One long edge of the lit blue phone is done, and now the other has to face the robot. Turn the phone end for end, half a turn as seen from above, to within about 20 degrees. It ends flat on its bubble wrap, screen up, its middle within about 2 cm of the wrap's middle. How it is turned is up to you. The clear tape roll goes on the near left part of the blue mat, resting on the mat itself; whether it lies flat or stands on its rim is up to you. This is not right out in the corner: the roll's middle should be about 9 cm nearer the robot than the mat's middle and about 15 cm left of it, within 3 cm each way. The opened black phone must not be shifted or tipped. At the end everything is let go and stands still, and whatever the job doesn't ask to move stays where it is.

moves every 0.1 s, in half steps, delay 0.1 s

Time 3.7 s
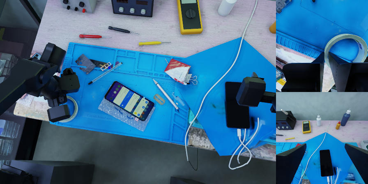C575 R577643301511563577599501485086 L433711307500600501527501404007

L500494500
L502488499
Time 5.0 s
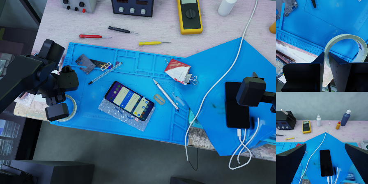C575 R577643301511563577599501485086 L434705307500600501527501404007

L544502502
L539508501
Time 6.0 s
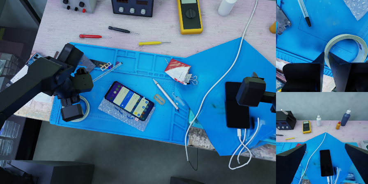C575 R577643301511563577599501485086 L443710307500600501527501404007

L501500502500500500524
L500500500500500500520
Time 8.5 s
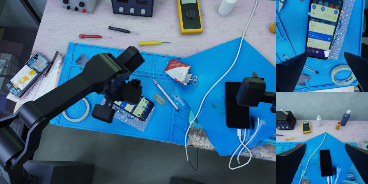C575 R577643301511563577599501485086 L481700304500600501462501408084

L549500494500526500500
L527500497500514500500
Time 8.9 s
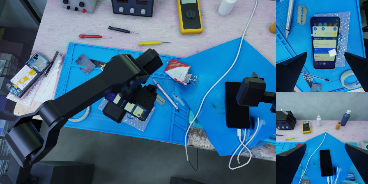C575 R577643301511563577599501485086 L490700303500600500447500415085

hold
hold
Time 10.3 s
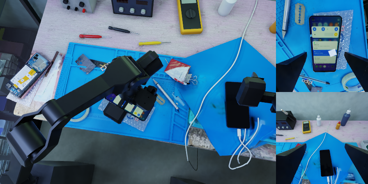C575 R577643301511563577599501485086 L490704303500600500447500415085

L501526502
L500524500
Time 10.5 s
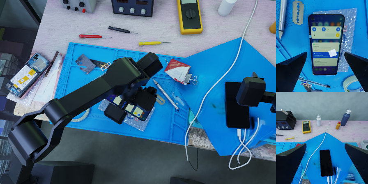C575 R577643301511563577599501485086 L490707303500600500447500415085

L500518500
L500514500
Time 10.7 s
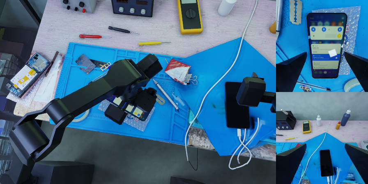C575 R577643301511563577599501485086 L490709303500600500447500415085

L500506500
L500504500
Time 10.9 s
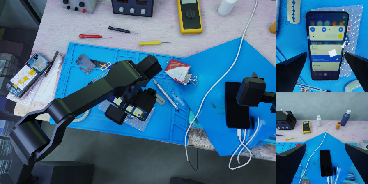C575 R577643301511563577599501485086 L490711303500600500447500415085

L500502500500500500478
L500500500502500499478
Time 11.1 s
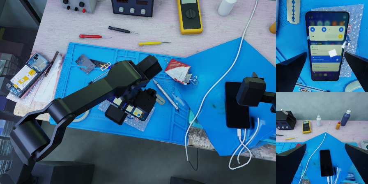C575 R577643301511563577599501485086 L490711303500600500447500415080

L500500500500500500491
L498498501500500500493
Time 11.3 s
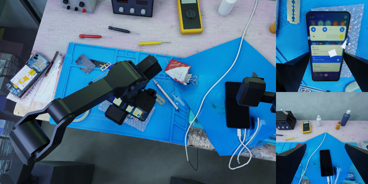C575 R577643301511563577599501485086 L490711303500600500447500415072

L501498502500500500493
L500500500500500500493
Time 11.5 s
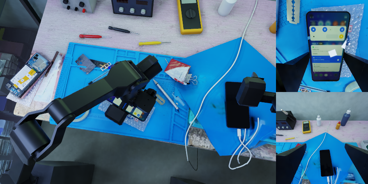C575 R577643301511563577599501485086 L490711303500600500447500415072

L501492502
L497486499
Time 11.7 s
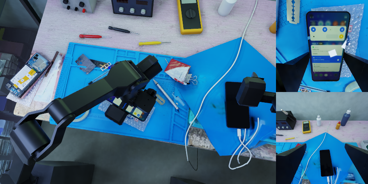C575 R577643301511563577599501485086 L490711303500600500447500415072

L500474500
L503466501
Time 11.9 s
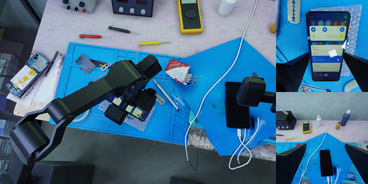C575 R577643301511563577599501485086 L490709303499600500447499415072

L501468502
L500476500
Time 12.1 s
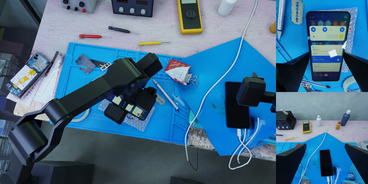C575 R577643301511563577599501485086 L490706303499600500447500415072

L500488500
L501494502
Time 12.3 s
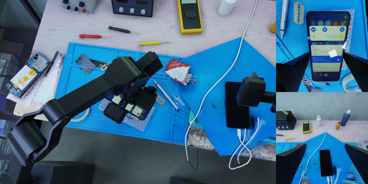C575 R577643301511563577599501485086 L490704303499600500447500415072

hold
hold
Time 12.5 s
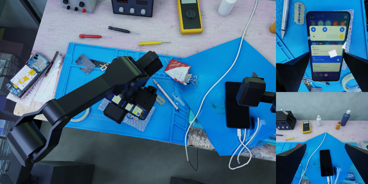C575 R577643301511563577599501485086 L490704303499600500447500415072

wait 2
L500498500502496499490
L502500499500492500490
L499500498500474500490
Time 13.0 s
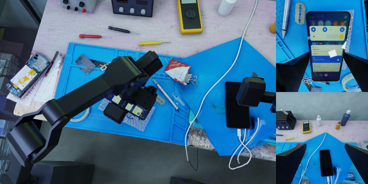C575 R577643301511563577599501485086 L490704303500600500449500414071

L499500498499458498504
L497500495499430498500
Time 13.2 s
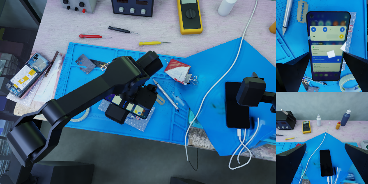C575 R577643301511563577599501485086 L490704303500600500458500409071

L497500495499410498500
L497500492499394498490
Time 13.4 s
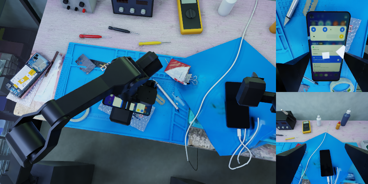C575 R577643301511563577599501485086 L490704303500600500483500402071

L497500492499388498490
L496502491497384499490
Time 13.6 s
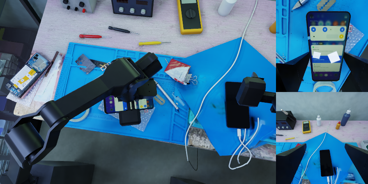C575 R577643301511563577599501485086 L490704302500600500520500402071

L497500492498384497504
L497500492498384497500
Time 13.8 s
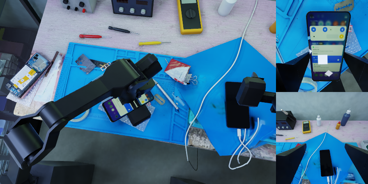C575 R577643301511563577599501485086 L489704301500600500558500418071

L497502492499384498500
L496500493497382499490
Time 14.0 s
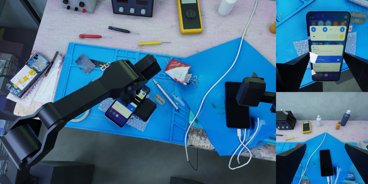C575 R577643301511563577599501485086 L489704300500600501585500448071

L497500492497382499490
L497500492499384498490
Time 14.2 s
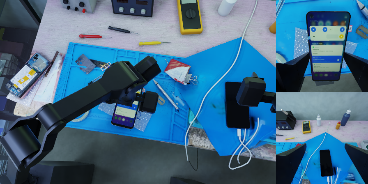C575 R577643301511563577599501485086 L489704300500600500599500486071

L497500492499384498504
L495502492499392498500
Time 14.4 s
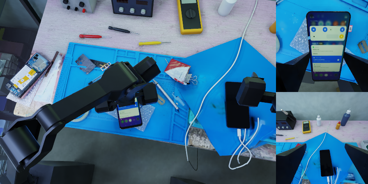C575 R577643301511563577599501485086 L489704299500600500596500527071

L497500492499398498500
L498504494499422498490
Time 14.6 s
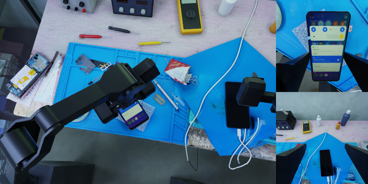C575 R577643301511563577599501485086 L488704298500600501580499560071

L498510497499442498490
L499518498499468498490
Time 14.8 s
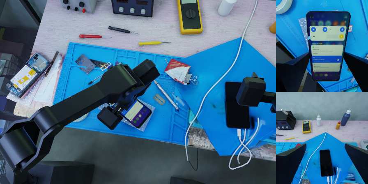C575 R577643301511563577599501485086 L488704297500600501561499579071

L500522500500482500504
L500522500500494500500
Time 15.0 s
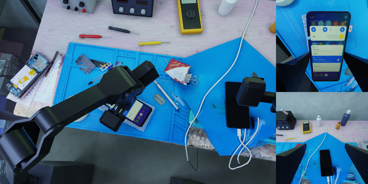C575 R577643301511563577599501485086 L488706297501600501554499584071

L500522500
L500518500500500500490
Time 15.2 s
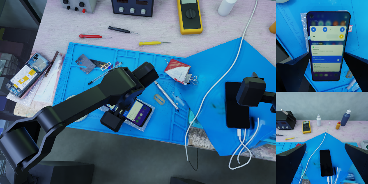C575 R577643301511563577599501485086 L488708297500600501552499585071

L500516500
L499510498
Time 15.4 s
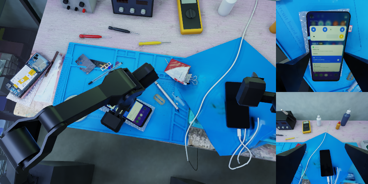C575 R577643301511563577599501485086 L488710297501600501552499585071

L499506498500500500504
L500502500500500500516
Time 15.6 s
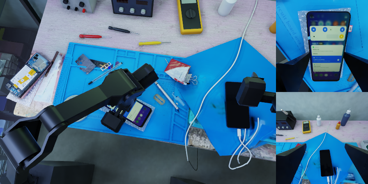C575 R577643301511563577599501485086 L488711297501600501552499585071

L500502500500500500516
L500500500500500500510
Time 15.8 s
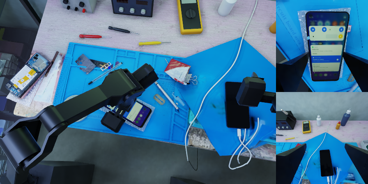C575 R577643301511563577599501485086 L488711297501600501552499585076

hold
hold
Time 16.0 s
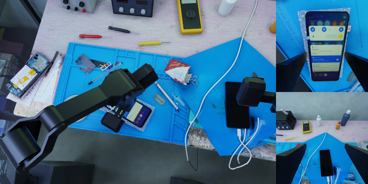C575 R577643301511563577599501485086 L488711297501600501552499585086

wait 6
L500494500
L500484500
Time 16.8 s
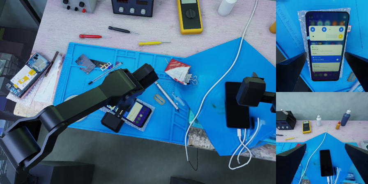C575 R577643301511563577599501485086 L488711297501600501552499585086

L500464500
L500452500
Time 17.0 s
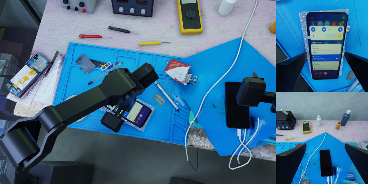C575 R577643301511563577599501485086 L488709297501600501552499585086

L495442496
L490440492
